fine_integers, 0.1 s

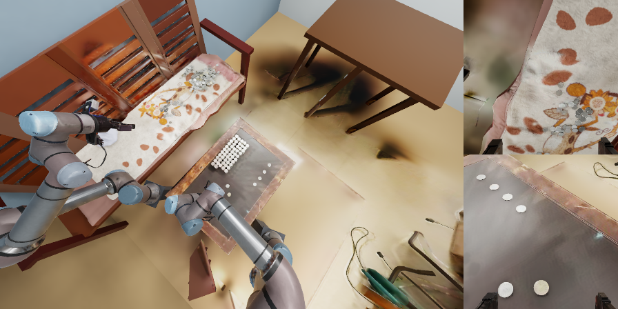R 173 -36 125, 27 -56 -79, -90 -44 1, 88. L 370 539 352, 48 1 -87, -1 100 1, 88. Camera 250 -94 989, 23 9 -97, 34 -94 0
17349,-3629,12544,22720,-14179,7783,8760,37025,53950,35175,-109,26360,122,8756

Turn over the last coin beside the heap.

16822,-2486,14138,22891,-14299,7577,8760,37026,53950,35179,-109,26360,122,8760
